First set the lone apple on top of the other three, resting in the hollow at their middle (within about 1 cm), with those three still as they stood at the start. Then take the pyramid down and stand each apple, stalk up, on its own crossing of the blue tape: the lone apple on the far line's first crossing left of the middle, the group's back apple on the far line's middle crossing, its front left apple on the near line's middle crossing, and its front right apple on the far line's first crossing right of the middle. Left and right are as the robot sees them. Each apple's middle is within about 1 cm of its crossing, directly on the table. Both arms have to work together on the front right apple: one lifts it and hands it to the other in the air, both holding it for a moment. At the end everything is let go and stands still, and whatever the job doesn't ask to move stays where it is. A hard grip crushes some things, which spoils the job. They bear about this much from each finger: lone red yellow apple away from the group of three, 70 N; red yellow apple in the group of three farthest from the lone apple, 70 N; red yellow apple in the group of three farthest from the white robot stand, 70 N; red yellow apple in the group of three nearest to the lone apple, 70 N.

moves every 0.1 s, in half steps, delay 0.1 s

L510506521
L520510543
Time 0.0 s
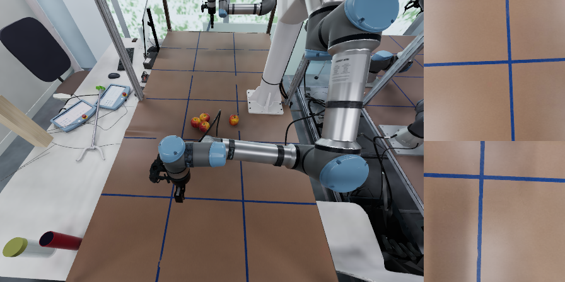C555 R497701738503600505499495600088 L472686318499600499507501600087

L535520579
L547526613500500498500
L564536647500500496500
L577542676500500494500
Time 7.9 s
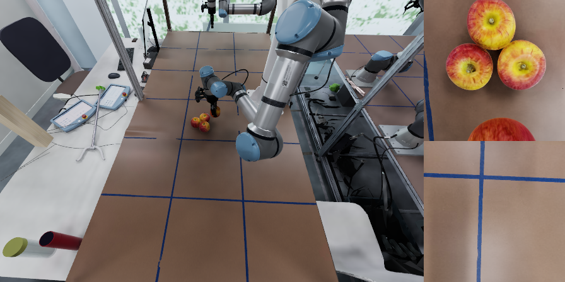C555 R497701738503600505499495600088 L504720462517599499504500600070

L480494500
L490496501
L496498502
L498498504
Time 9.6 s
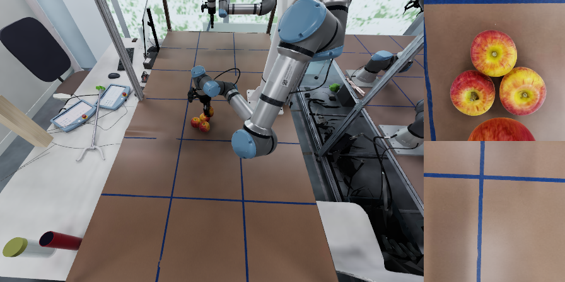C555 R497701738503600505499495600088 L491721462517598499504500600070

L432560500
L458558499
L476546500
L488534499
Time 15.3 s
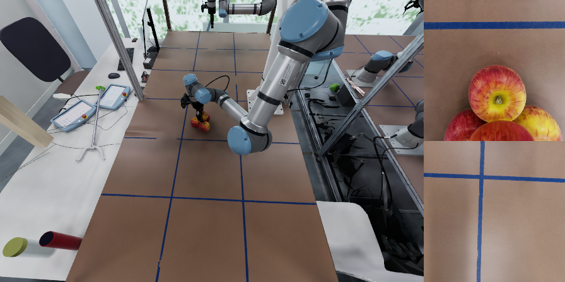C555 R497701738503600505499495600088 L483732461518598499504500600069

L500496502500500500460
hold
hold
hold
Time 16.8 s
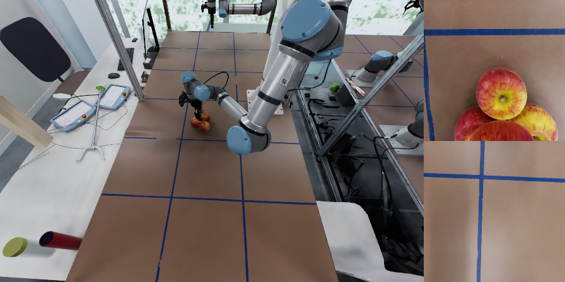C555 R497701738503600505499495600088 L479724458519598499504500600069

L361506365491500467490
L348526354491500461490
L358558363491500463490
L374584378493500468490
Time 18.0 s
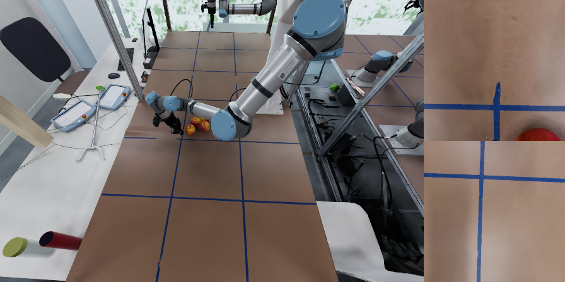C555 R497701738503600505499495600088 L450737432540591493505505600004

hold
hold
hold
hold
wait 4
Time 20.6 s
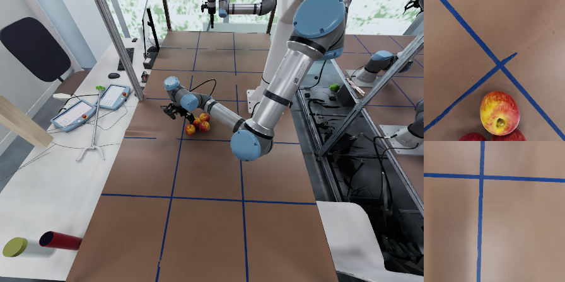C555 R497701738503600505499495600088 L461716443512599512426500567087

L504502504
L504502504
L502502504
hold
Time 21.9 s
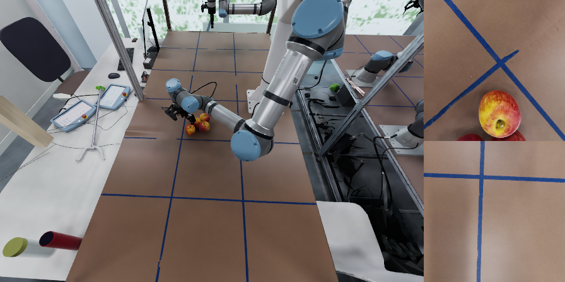C555 R497701738503600505499495600088 L461723444512599513426500567087

L507642507
L507628507
L506610505
L504584504
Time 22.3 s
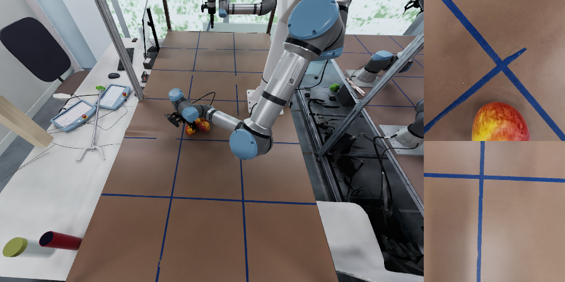C555 R497701738503600505499495600088 L462739445512599513426500567087

L504562502
L502538502
L502522500
L500512500
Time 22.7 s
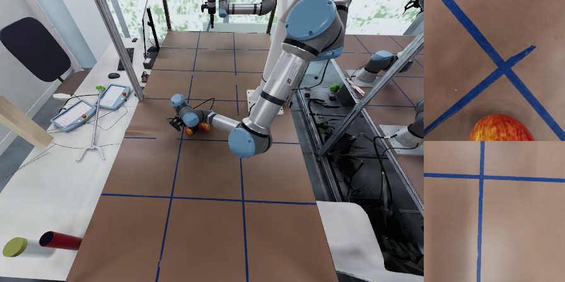C555 R497701738503600505499495600088 L462746445512599513426500567087

L500506500
L500502500500500500460
L500502500500500500460
L500500500500500500460
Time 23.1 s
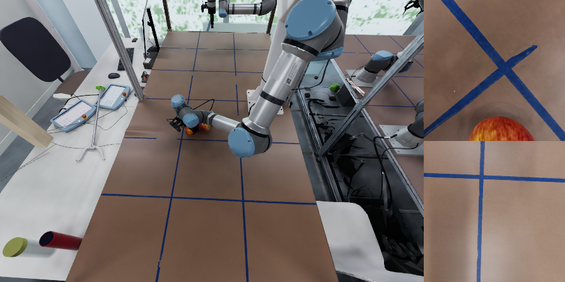C555 R497701738503600505499495600088 L462747445512599513426500567087

hold
L500500500500500500460
L500500500500500500460
L500500500500500500460
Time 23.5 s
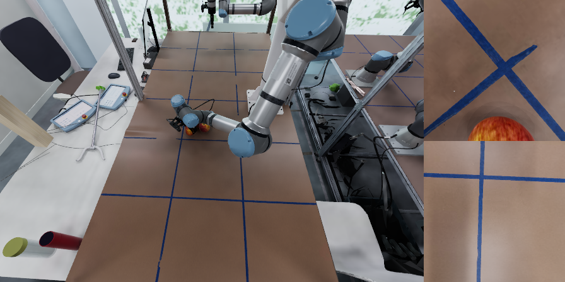C555 R497701738503600505499495600088 L462747445512599513426500567070

L500500500500500500460
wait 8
L498480496
L494460495
L474440472
L450426450
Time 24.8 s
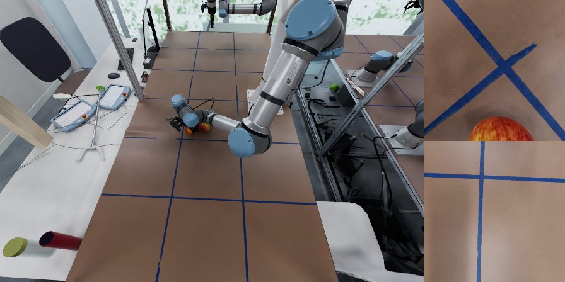C555 R497701738503600505499495600088 L462744445512598513426500567070

L426446426
L408470407
L417504418
L432534433
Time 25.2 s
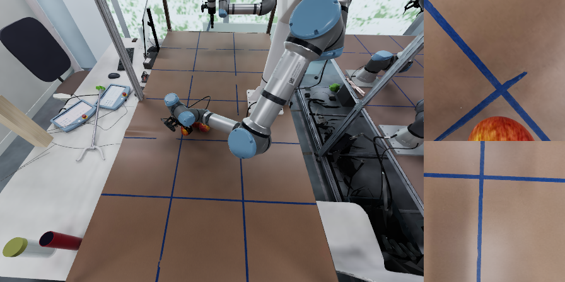C555 R497701738503600505499495600088 L453739436512599512426501567070

L454542456
L472544472
L483534485
L489524491
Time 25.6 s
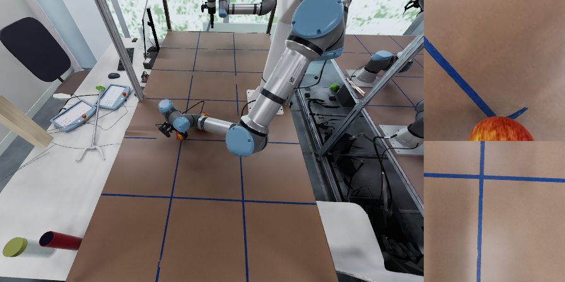C555 R497701738503600505499495600088 L448744431512598513426500567070

L494516497
L498512498
L500508500500500500518
L500504500500500500518
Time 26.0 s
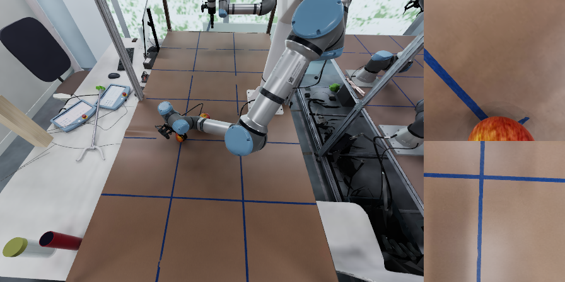C555 R497701738503600505499495600088 L448746431512599513426500567070

L500502502500500500518
L500500502500500500518
L500500502500500500518
hold
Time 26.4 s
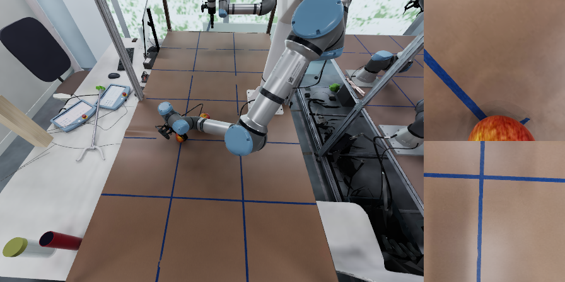C555 R497701738503600505499495600088 L448746431512599513426500567087

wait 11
L498480498
L498462498
L496426496500504500500
L493396491500510502500
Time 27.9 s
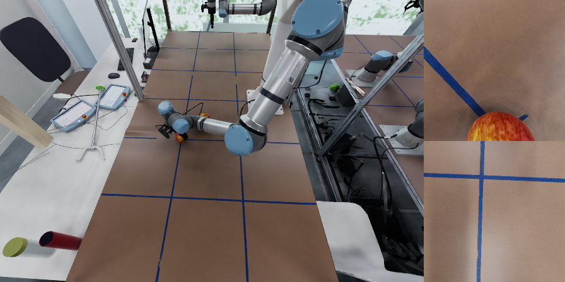C555 R497701738503600505499495600088 L448744431512598512426500567087

L507372509498532502500
L522356526498554504500
L547382558498574506500
L567412583498588506500
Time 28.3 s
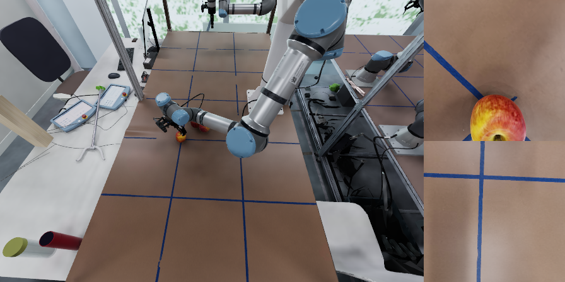C555 R497701738503600505499495600088 L449729434513599510437500578087

L583450602497596506500
L594480617497600506500
L592496619497592506500
L590504615498584506500
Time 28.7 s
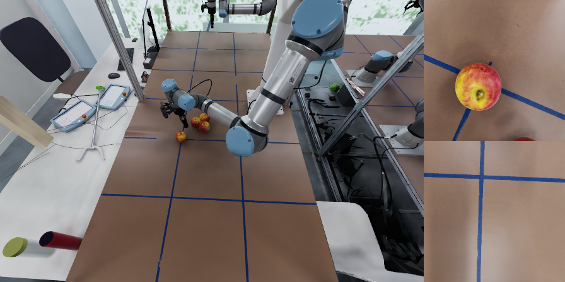C555 R497701738503600505499495600088 L459723446513599504472500596087

L574506598498566504500
L563506581500550504500
L545504561500534502500
L534504543500522502500
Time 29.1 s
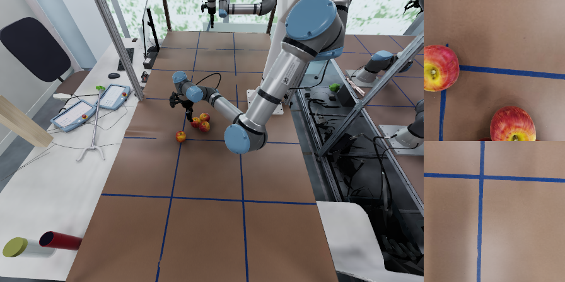C555 R497701738503600505499495600088 L467724457511599500498500600087

L520502528500514502500
L513502517500508500500
L507500509
L504500506
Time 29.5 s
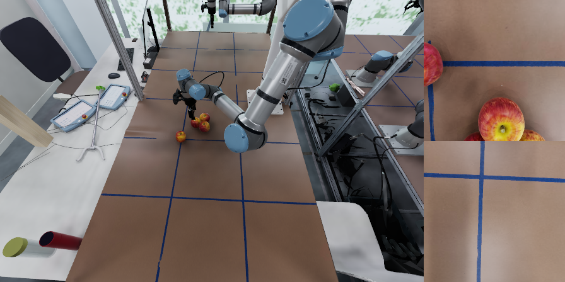C555 R497701738503600505499495600088 L470724460511599500504500600087

hold
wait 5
L500524500
L500546500
L502584500
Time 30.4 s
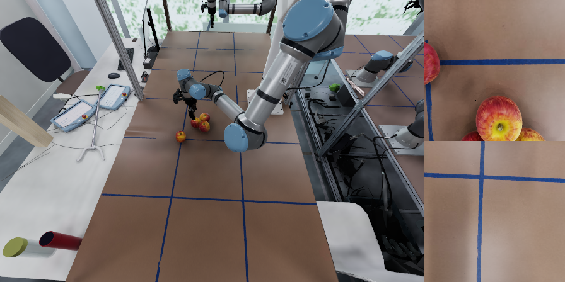C555 R497701738503600505499495600087 L470725461511599500504500600087

L504616498
L504620498
L506616496
L504592496
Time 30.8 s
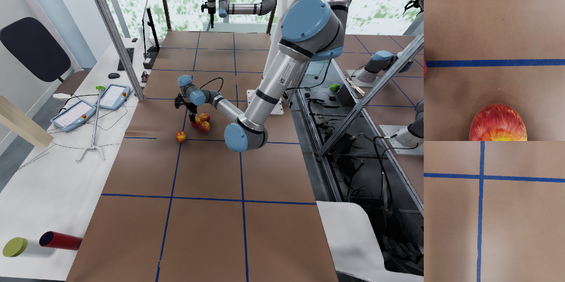C555 R497701738503600505499495600088 L471738461511599500504500600087

L504570496
L502546498
L500528498
L500516498
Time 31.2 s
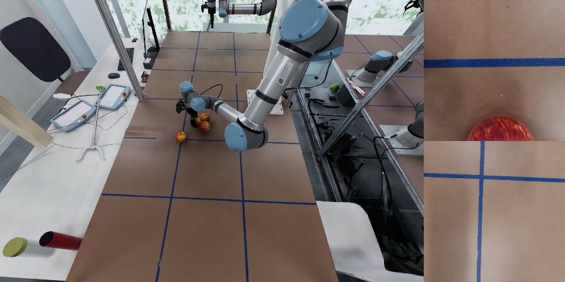C555 R497701738503600505499495600088 L471746461511599500504500600087

L500508498
L500504498500500502460
L498502498500500502460
L500502498500500500460
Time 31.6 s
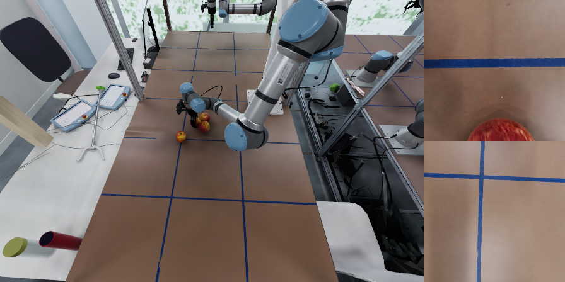C555 R497701738503600505499495600088 L471747461511599500504500600087

L500502496
L500500496500500500460
L500500498500500500460
L500500498500500500460
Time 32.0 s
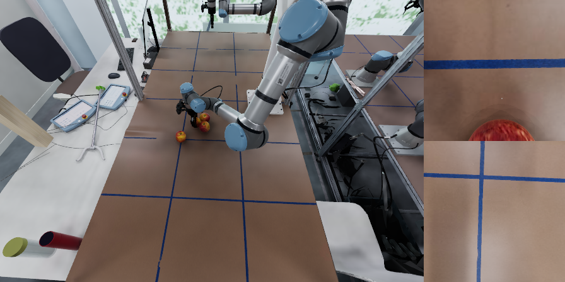C555 R497701738503600505499495600088 L471747461510599500504500600071

L500500498500500500460
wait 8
L500478498
L500456498
L500416498
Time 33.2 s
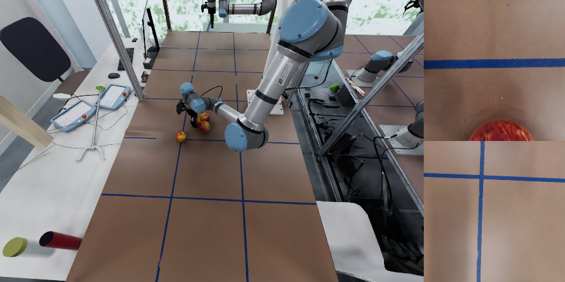C555 R497701738503600505499495600088 L471746461511599500504500600071

L496382502
L487358533
L479344564
L463378617
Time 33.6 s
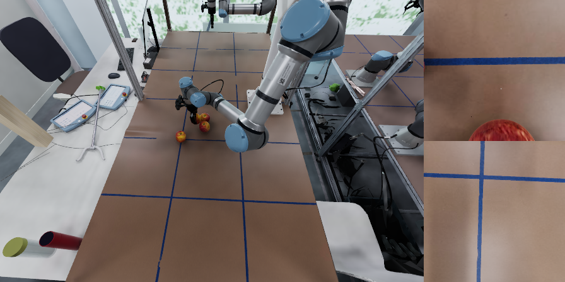C555 R497701738503600505499495600088 L471733462511599499504500600071

L453418660
L443460691
L439492710
L438510722
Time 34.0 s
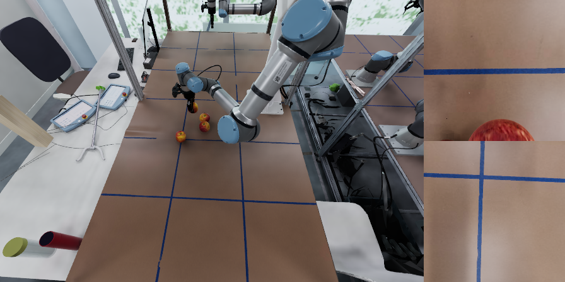C555 R497701738503600505499495600088 L465724481511599500504500600071

L438518726
L436526728
L438532728
L446556703
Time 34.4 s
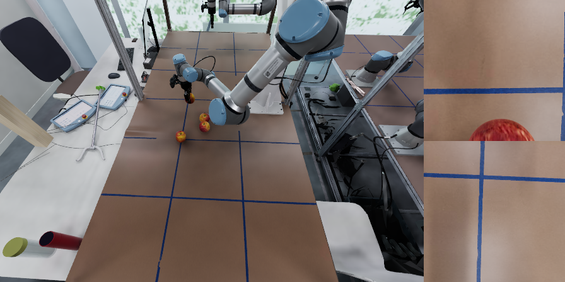C555 R497701738503600505499495600088 L457727507511599499504500600071

L454580676
L468592629
L479598590
L488582555
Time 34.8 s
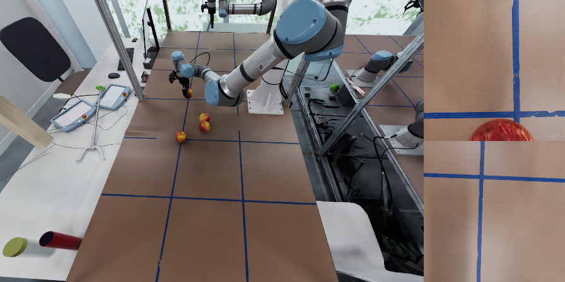C555 R497701738503600505499495600088 L452737526511599499504500600071

L495566533
L497546518
L499532512
L499520510
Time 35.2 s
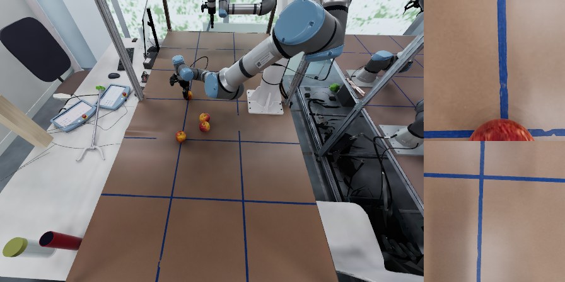C555 R497701738503600505499495600088 L451745529511599499504500600071

L499512508
L499504508500500500516
L501500508500500500516
L501500508500500500516
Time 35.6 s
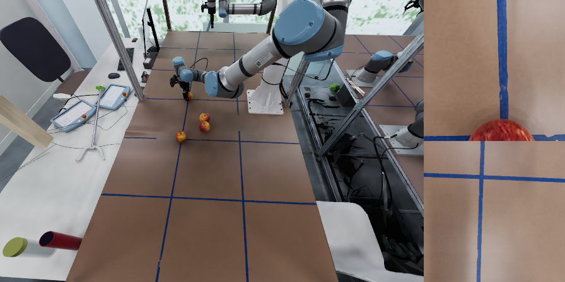C555 R497701738503600505499495600087 L451747529511599499504500600071

L501498508500500500516
L501498508500500500516
L501496508
L501496508
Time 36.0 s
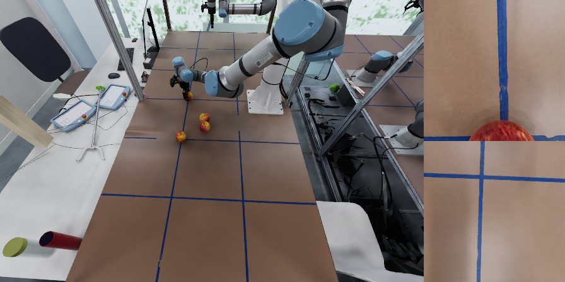C555 R497701738503600505499495600088 L451747530511599499504501600087

L500496506
L500498504
hold
hold
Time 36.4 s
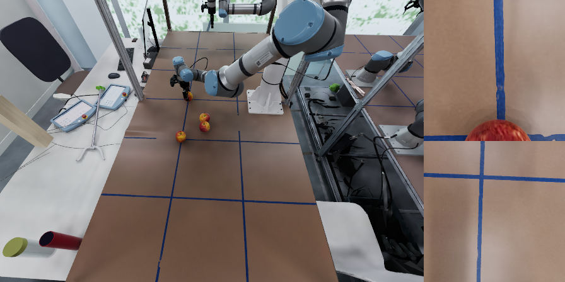C555 R497701738503600505499495600088 L451747530511599499504500600087

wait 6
L500480500
L498462500
L498424498500498500500
L494394495502494500500
L501366468504480496500
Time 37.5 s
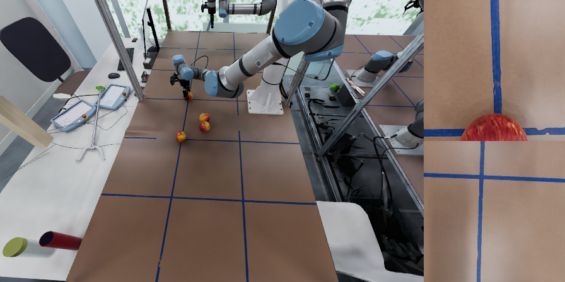C555 R497701738503600505499495600088 L451741531511599499504500600087

L513350441505468494500
L538378395507452489500
L557410357507440487500
L572446328509428485500
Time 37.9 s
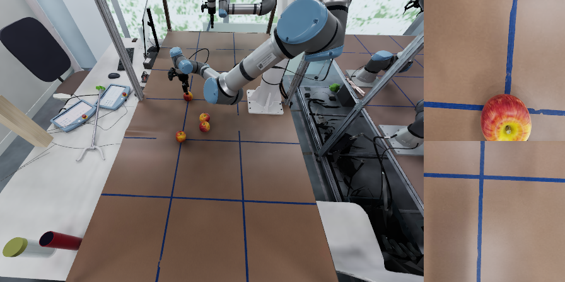C555 R497701738503600505499495600088 L454726523514599504489498599087

L581472309509420483500
L586486300510414481500
L588494296510412479500
L590498296512412479500
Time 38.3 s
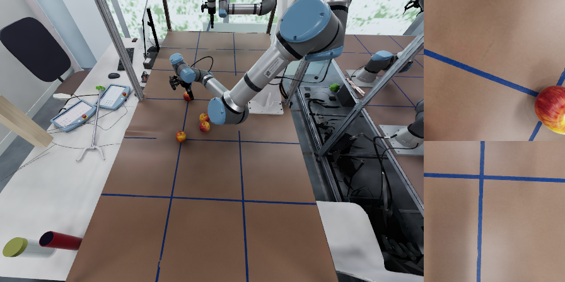C555 R497701738503600505499495600088 L463723500518597513457496590087

L590500296512412479500
L588500300510418481500
L586500302511422483500
L578500321509434485500
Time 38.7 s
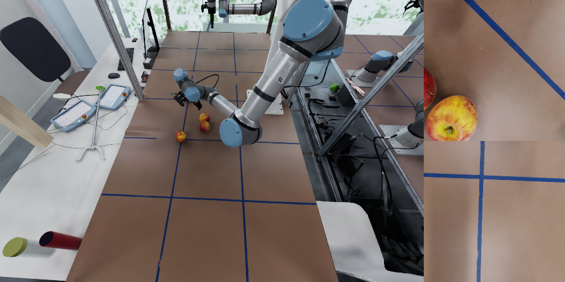C555 R497701738503600505499495600088 L474724476520595524428497569087

L571500338507444487500
L558498369505458490500
L547498394503470494500
L534498423504480496500
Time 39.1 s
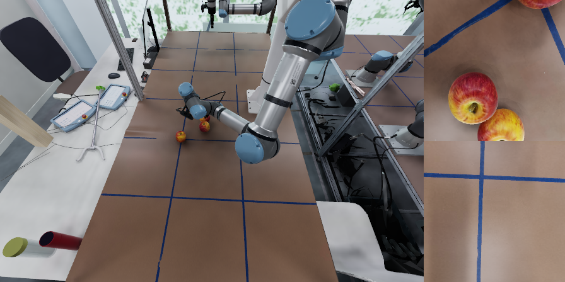C555 R497701738503600505499495600088 L482724458518593531414500551087

L524498444502486498500
L513498465502492498500
L506496477
L503496488
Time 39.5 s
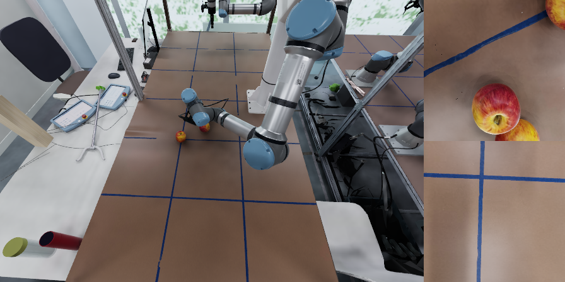C555 R497701738503600505499495600088 L485724452518593533411500547087

L502496494
L500496496
hold
hold
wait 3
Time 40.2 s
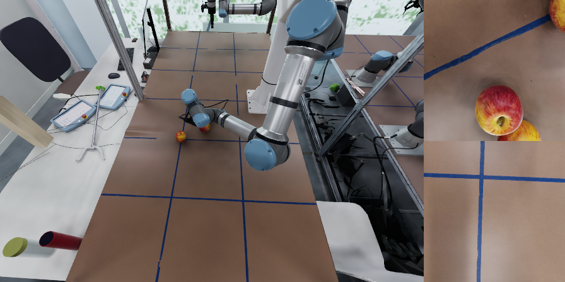C555 R497701738503600505499495600088 L485723451518593533411500546087

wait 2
L502518504
L502536506
L505566510
L509592513
L509604515
L509610517
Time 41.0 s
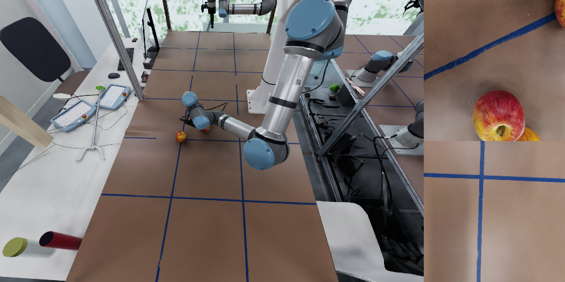C555 R497701738503600505499495600088 L485731452517593533411500546087

L509598515
L509584513
L507564509
L507548507
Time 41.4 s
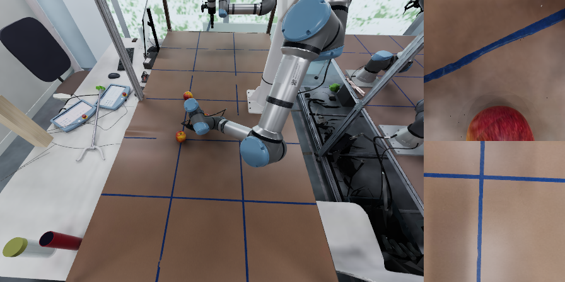C555 R497701738503600505499495600088 L486742453517593533411500546087

L504532506
L504520506
L502512504
L502506504
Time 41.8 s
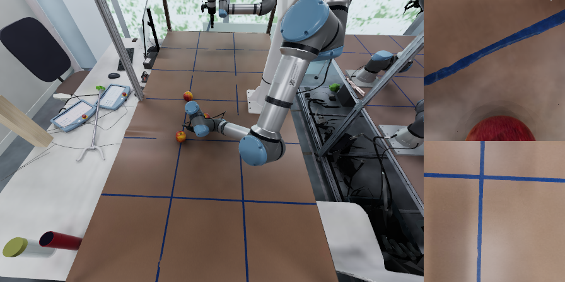C555 R497701738503600505499495600088 L487746454517593533411500546087

L502504502500500500460
L502504502500500500460
L502502502500500500460
hold
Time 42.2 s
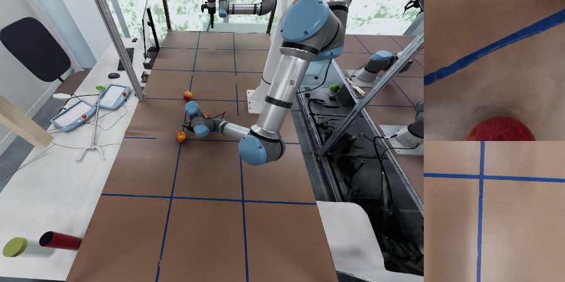C555 R497701738503600505499495600088 L487746454517593533411500546078

L500502502500500500460
L500500500500500500460
L500500500500500500460
L500500500500500500460
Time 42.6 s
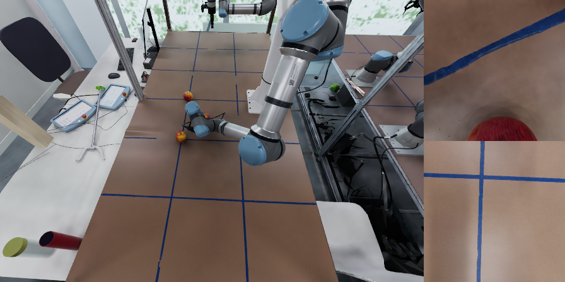C555 R497701738503600505499495600088 L487746454517593533411500546073

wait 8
L500480500
L500458500
L500420500
L500386498
L518358521
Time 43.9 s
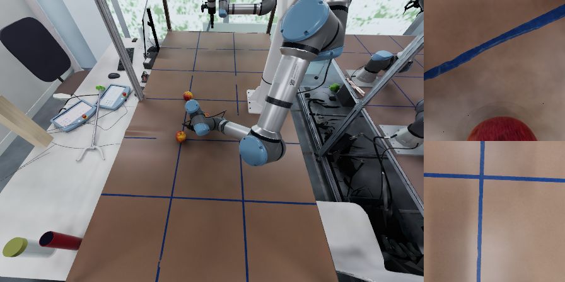C555 R497701738503600505499495600088 L487741454518593533411500546073

L538342543
L571374582
L602410616
L624454640
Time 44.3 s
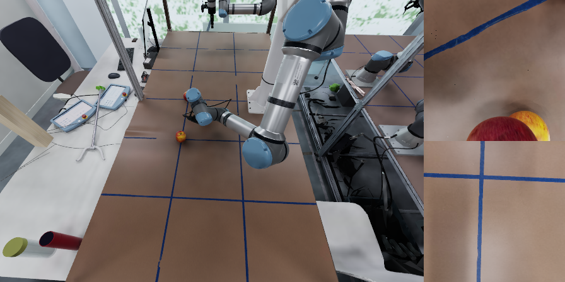C555 R497701738503600505499495600088 L492724461517593533411500546073

L639484657
L646502667
L648510670
L651514672
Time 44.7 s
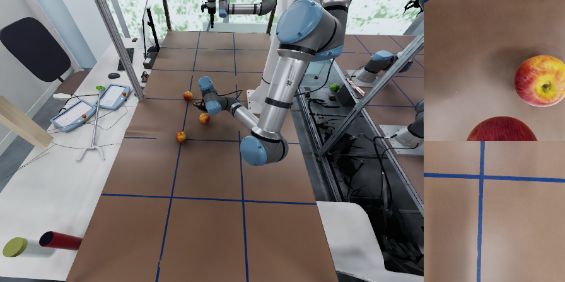C555 R497701738503600505499495600088 L509723480518593533411500546073

L651516674
L651516674
L651516674
L651520672
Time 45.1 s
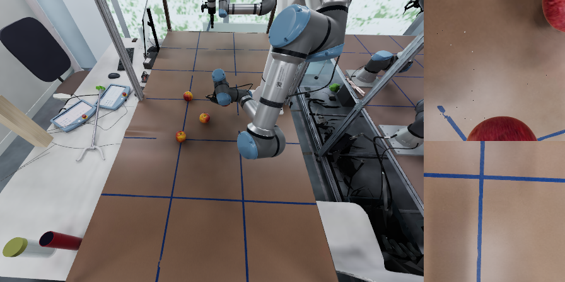C555 R497701738503600505499495600088 L527726501517593533411500546073

L649526672
L631552652
L613580629
L582592592
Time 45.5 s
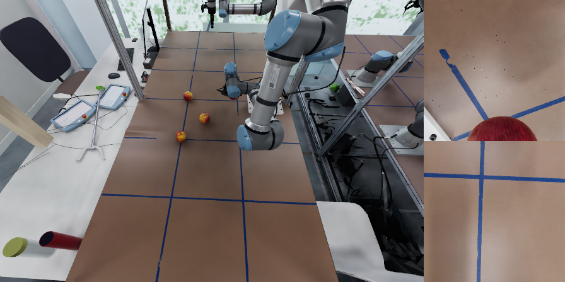C555 R497701738503600505499495600088 L544730521517593533411500546073

L555598562
L533584535
L518568519
L507548509
